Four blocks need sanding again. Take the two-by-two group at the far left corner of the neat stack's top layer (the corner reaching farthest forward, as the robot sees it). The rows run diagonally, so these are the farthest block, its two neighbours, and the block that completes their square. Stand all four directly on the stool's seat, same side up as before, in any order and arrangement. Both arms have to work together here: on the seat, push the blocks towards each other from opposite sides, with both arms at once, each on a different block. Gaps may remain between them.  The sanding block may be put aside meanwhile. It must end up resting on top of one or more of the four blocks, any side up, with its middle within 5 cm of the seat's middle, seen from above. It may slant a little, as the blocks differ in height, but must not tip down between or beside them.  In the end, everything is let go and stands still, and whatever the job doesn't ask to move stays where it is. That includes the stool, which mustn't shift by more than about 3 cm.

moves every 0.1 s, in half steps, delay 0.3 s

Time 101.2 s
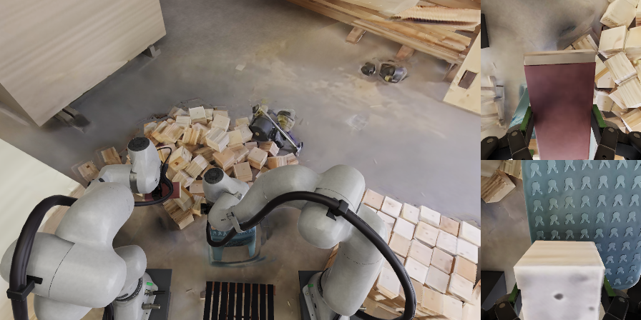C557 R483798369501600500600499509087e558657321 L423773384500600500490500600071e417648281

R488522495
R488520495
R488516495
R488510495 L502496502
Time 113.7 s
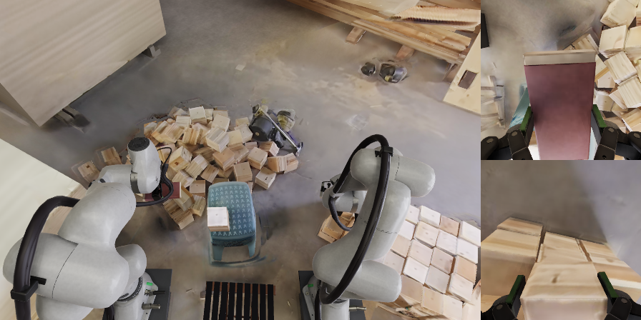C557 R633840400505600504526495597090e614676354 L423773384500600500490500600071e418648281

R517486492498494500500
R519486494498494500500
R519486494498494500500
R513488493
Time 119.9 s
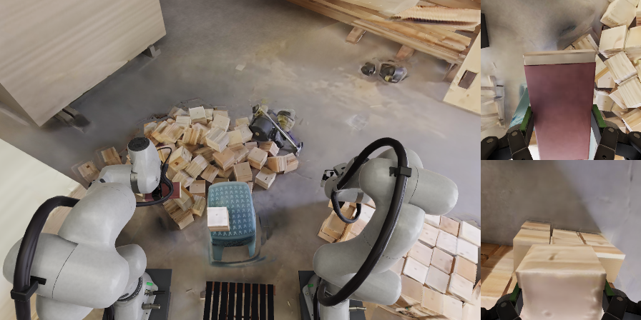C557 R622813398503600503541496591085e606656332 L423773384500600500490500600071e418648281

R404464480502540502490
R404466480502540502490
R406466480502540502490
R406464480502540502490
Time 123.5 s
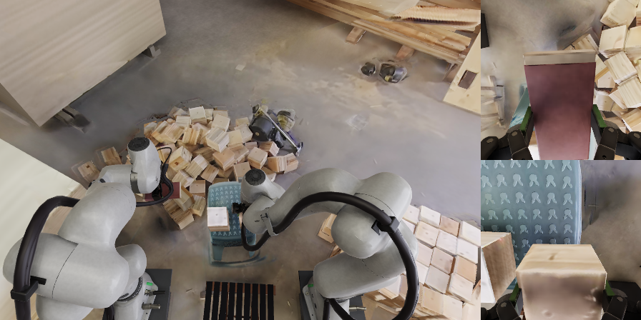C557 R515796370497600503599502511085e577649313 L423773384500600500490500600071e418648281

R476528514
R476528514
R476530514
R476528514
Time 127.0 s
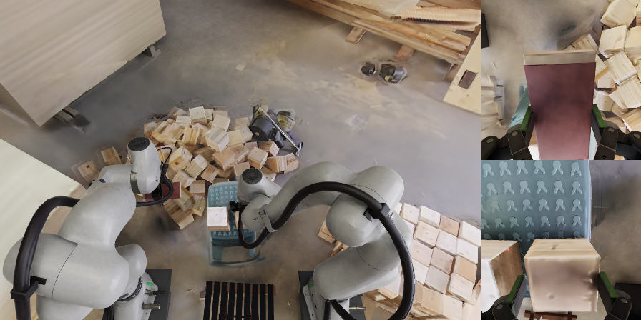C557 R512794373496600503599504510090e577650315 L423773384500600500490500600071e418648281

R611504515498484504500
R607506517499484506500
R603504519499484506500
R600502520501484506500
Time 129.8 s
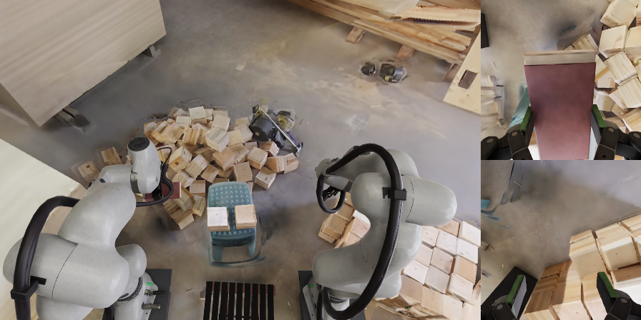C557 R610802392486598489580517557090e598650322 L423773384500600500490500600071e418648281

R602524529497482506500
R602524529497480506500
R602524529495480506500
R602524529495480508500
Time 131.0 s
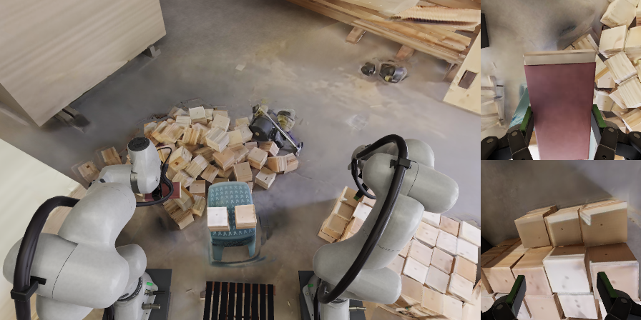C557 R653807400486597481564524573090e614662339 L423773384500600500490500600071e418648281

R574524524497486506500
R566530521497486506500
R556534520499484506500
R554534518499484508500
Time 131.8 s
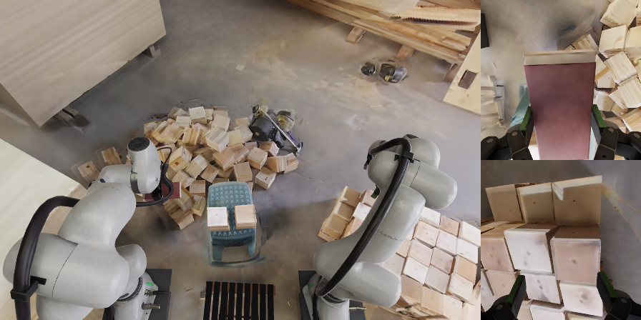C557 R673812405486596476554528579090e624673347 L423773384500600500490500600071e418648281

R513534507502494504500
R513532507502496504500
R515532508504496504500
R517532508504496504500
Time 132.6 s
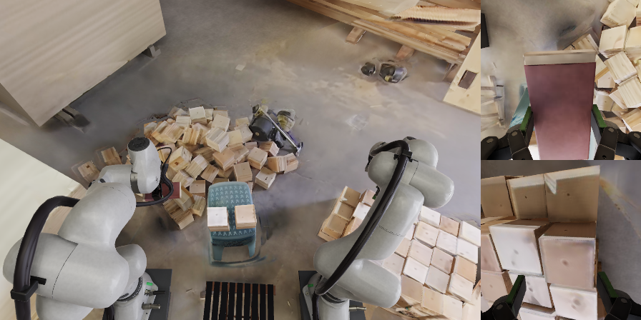C557 R676818405485595474554530579090e627678350 L423773384500600500490500600071e418648281

R507514511506496503500
R507512511506496503500
R505514509506496503500
R505512507504496504500
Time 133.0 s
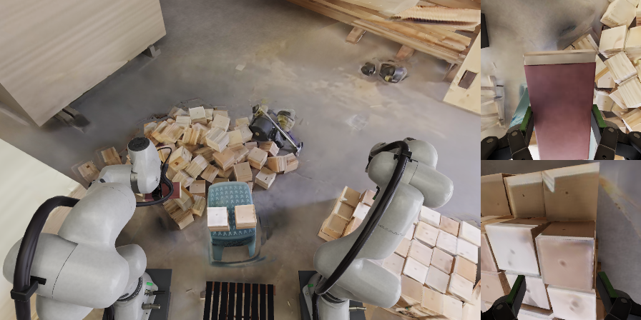C557 R677819405485595474553530579090e627680351 L423773384500600500490500600071e418648281

R501510506
R499506506
R497502506
R496498504
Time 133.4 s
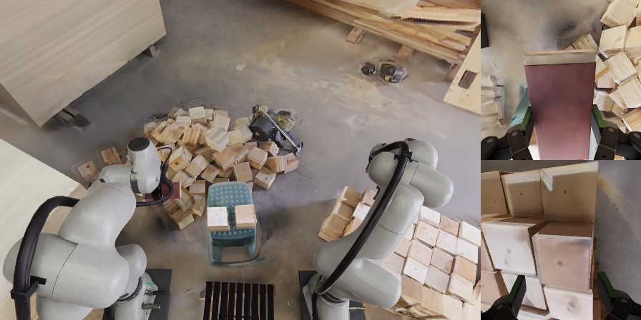C557 R678821406485596475551529581090e628680351 L423773384500600500490500600071e418648281

R494496501
R494496499
R494498499
R496498498
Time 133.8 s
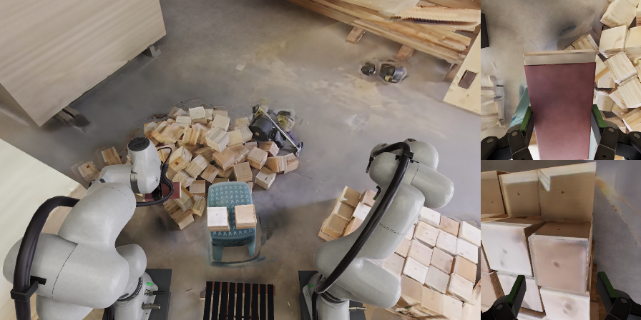C557 R678821407485596476551529581090e629681351 L423773384500600500490500600071e418648281

R496498498
R496498498
R496496498
R498496498
R498496498
hold
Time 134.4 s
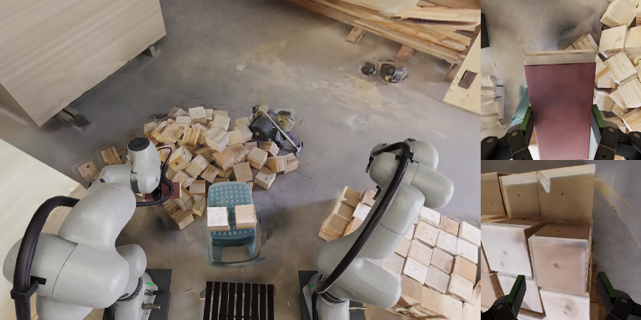C557 R678821407484596476551529581090e629681351 L423773384500600500490500600071e418648281

hold
hold
hold
hold
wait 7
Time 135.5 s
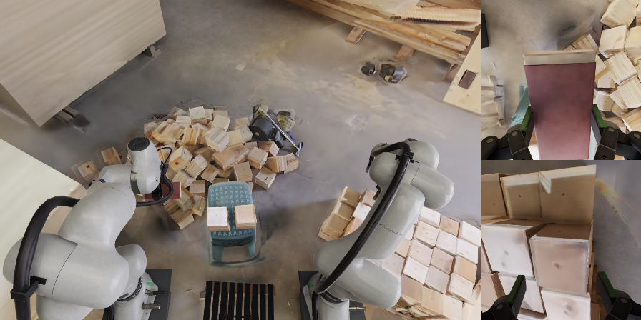C557 R677821407484596476551529581090e629681351 L423773384500600500490500600071e418648281

hold
R498516498
R498532498498502500500
R496546496
R496556496498504502500
R493552491
R493542487
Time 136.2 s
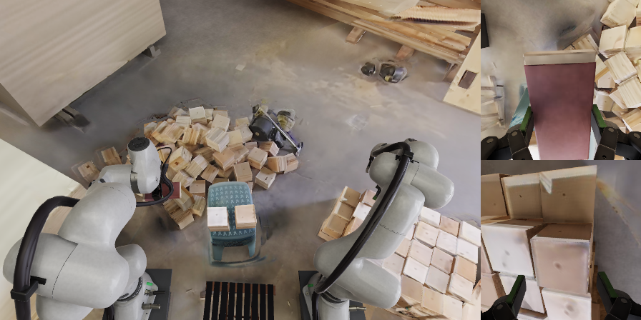C557 R677822406483595475551530581090e629681351 L423773384500600500490500600071e418648281

R493530485
R490520483
R491516485
R491512487
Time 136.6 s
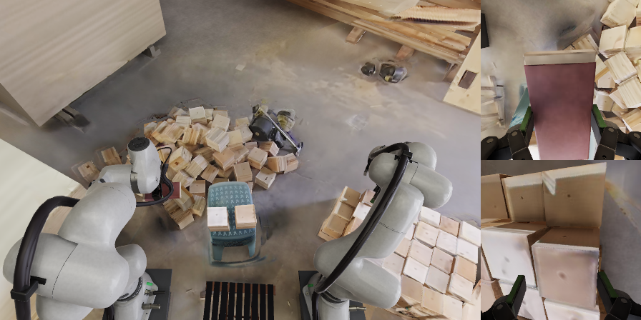C557 R675826404482595474551532580090e630683352 L423773384500600500490500600071e418648281

R491512487504500496500
R491512487507500495500
R491514489511500493500
R491512489511500491500
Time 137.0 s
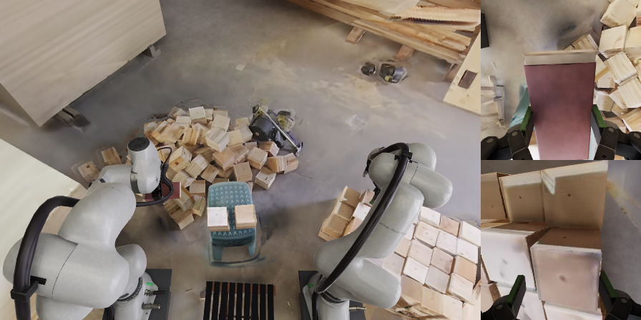C557 R675827403483595475552530580090e630683352 L423773384500600500490500600071e418648281

R489510491513500491500
R489508491513500493500
R489508493513500493500
R489510493513500493500
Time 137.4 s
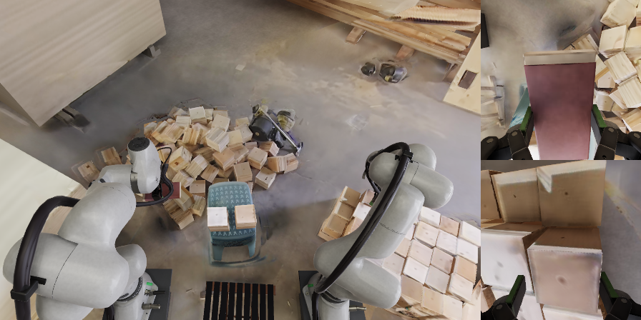C557 R676829403487597480553524581090e629682351 L423773384500600500490500600071e418648281

R490512495513500493500
R490514497513500493500
R492510501511500495500
R493508507508500497500
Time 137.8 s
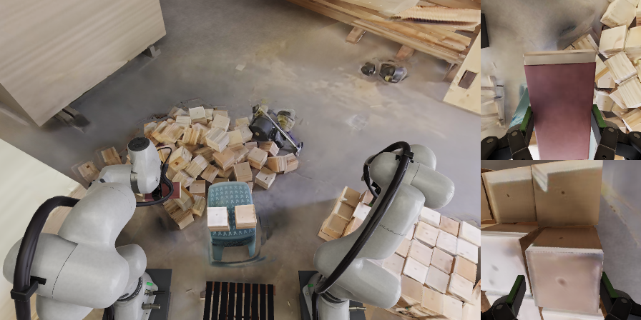C557 R676830403491598485554517583090e629680351 L423773384500600500490500600071e418648281

R495504512506500499500
R498502518
R496502518
R496502518
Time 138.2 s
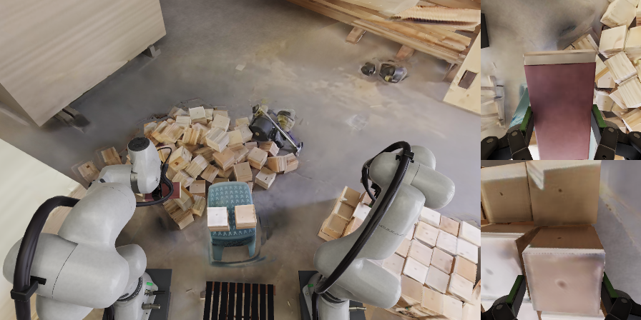C557 R676831403493599488554514583090e628680350 L423773384500600500490500600071e418648281

R496502518
R498502516
R498502516
R499502514
R499504510
R502504504
R504504500
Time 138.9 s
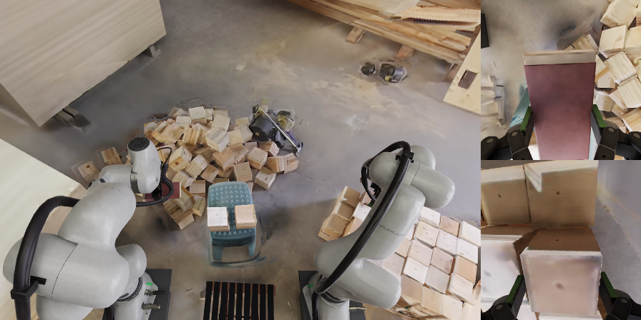C557 R676831404494599490554512583090e628680350 L423773384500600500490500600071e418648281

R504504498
R502504500
hold
hold
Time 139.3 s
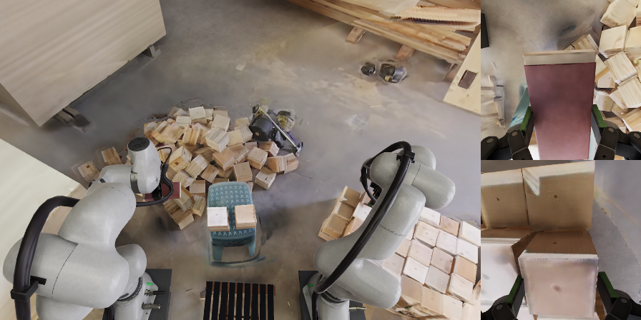C557 R676831405493599490554512583090e629680350 L423773384500600500490500600071e418648281

hold
hold
hold
hold
R502504500500500500460
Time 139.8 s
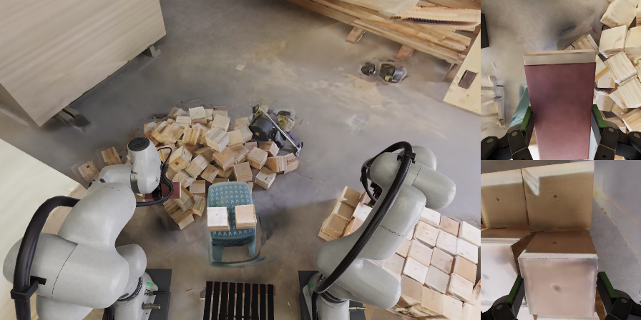C557 R676831405493599491554512583090e629680350 L423773384500600500490500600071e418648281

R502502500500500500460
R502502500500500500460
R502502500500500500460
R502502500500500500460
R502502500500500500460
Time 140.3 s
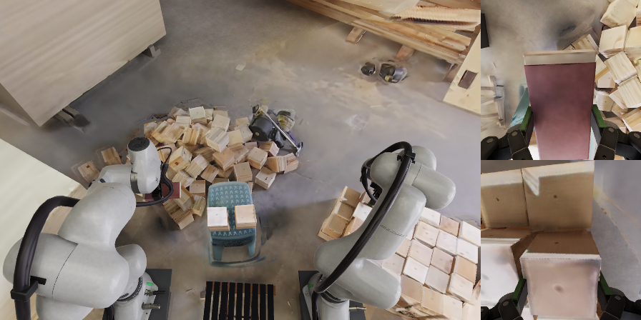C557 R676831405493599490554512583083e629680350 L423773384500600500490500600071e418648281

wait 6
R502472500
R502442500
R502414498
R498386496
R495364489
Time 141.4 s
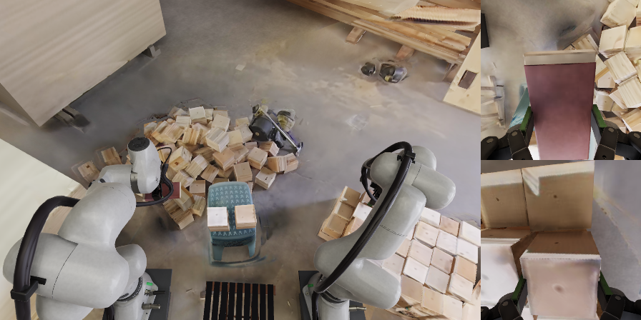C557 R676831405493599491554512583083e629679350 L423773384500600500490500600071e418648281

R491354485
R488382479
R487416473
R483450468
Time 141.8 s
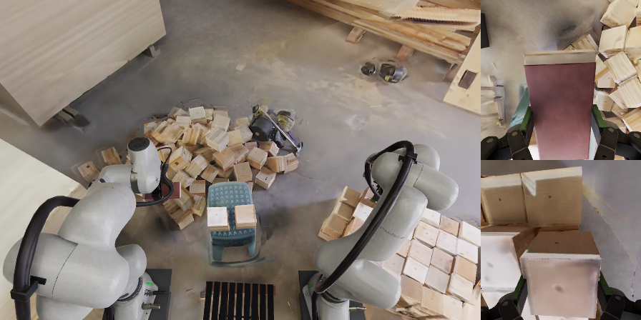C557 R678822408493599492554511583083e628676348 L423773384500600500490500600071e418648281

R483470466
R485474468494498497490
R489472473
R492468477
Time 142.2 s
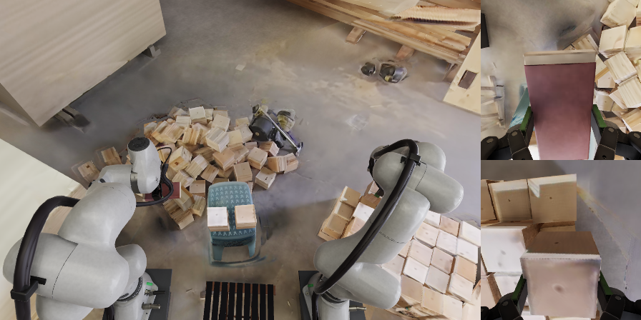C557 R678813408492599493555511583083e625670343 L423773384500600500490500600071e418648281

R493468485
R495474493
R496486498
hold
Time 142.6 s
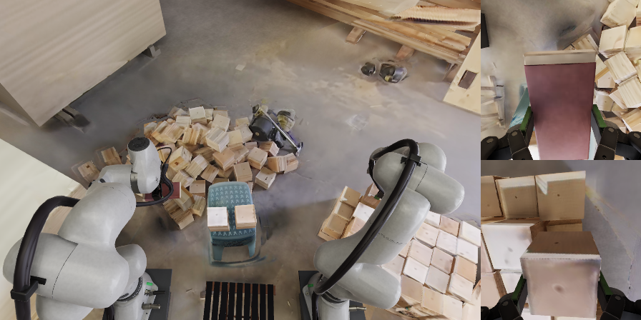C557 R677811405493599491553512584083e624669342 L423773384500600500490500600071e418648281

R502508502
R504512502
R506510505
R505510507
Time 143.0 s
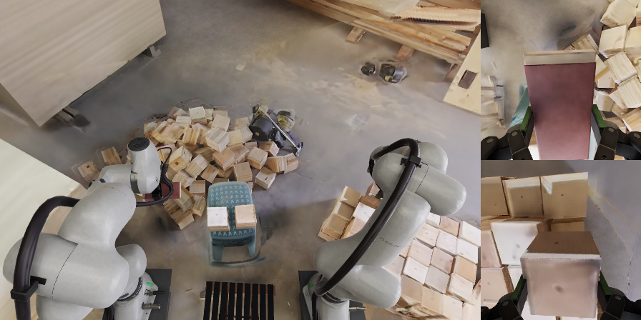C557 R675808404493599491554512584083e622666340 L423773384500600500490500600071e418648281

R505510507
R505508507
R505508507
R507506509
R507502509
R505500509
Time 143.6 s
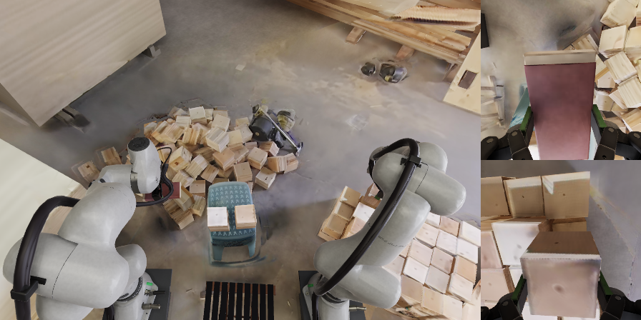C557 R675809404493599490554512583083e623667341 L423773384500600500490500600071e418648281

R504500504
hold
hold
hold
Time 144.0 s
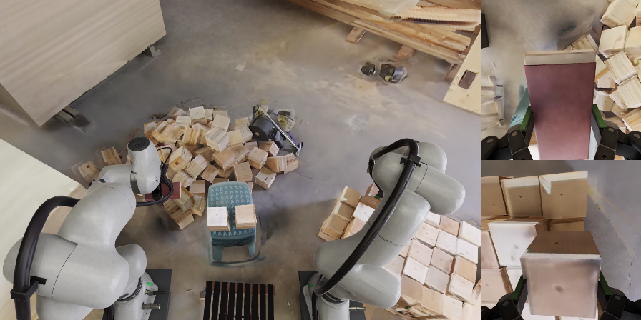C557 R676810405494599490554512583083e623667341 L423773384500600500490500600071e418648281

hold
R470494497500506500490
R442488498500512500490
R416484495500514500490
R396476493502516500490
R387466486502516502490
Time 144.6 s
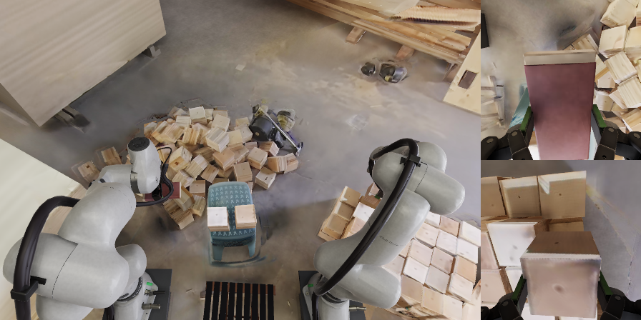C557 R675810405494599490556512582083e622667341 L423773384500600500490500600071e418648281

R385460482504516502490
R385456480504518502490
R385458480504518502490
R385460480504520502490
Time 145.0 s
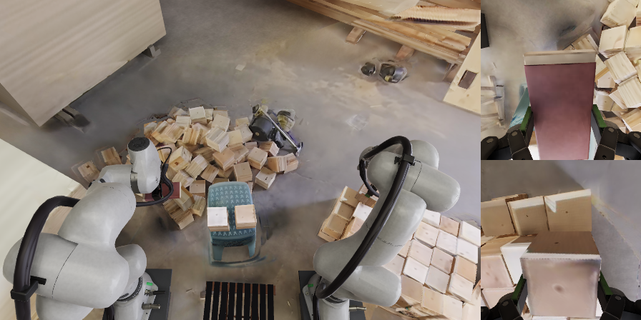C557 R662810407494599489562512578083e617664341 L423773384500600500490500600071e418648281

R385462482504518502490
R385462482506518505490
R385462482506518505490
R385462482506520505490
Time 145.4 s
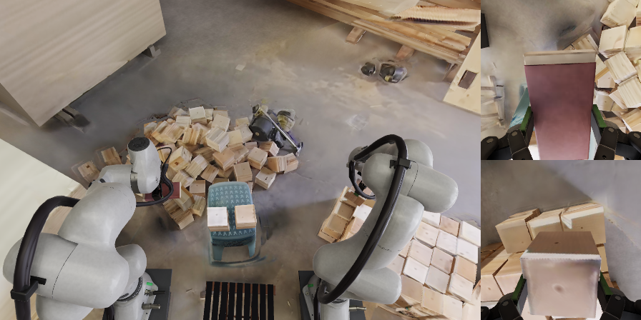C557 R648806406494599490569512572083e611660337 L423773384500600500490500600071e418648281

R385462482506520505490
R385462482506520505490
R387462482506520505490
R387462480506522505490
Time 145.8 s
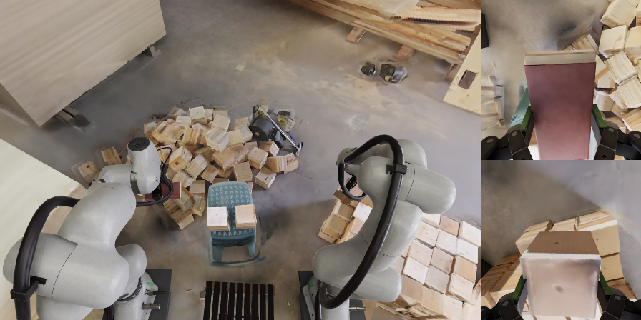C557 R634803406494599491574511566083e606656333 L423773384500600500490500600071e418648281

R389462481506522505490
R389462481504520504490
R389464481504520504490
R391464481504520504490
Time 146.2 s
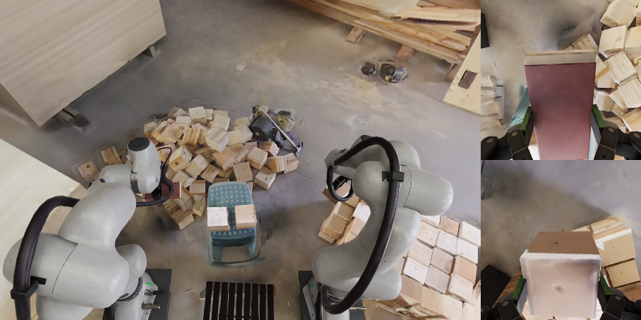C557 R619801406493599492580510559083e601654329 L423773384500600500490500600071e418648281

R391464481506520505490
R393464481506520505490
R393464481506520505490
R393464481504520504490
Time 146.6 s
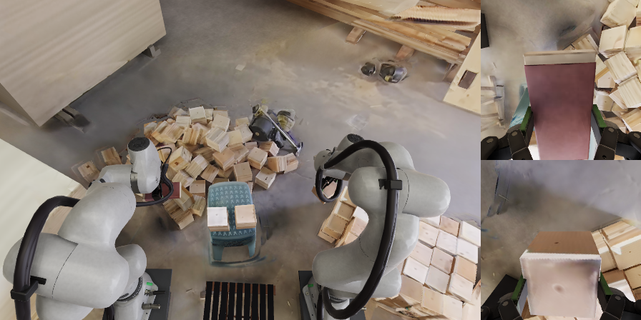C557 R605798405493599493585510552083e597652326 L423773384500600500490500600071e418648281

R395464481504520504490
R395464481504520504490
R396464479504520504490
R398464479504520504490
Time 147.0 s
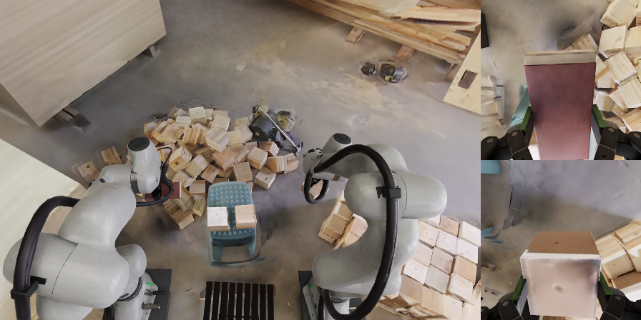C557 R591795405493600494589509544083e593650322 L423773384500600500490500600071e418648281

R398464479504520504490
R400464480503520506490
R400464480501520506490
R402464480502520504490
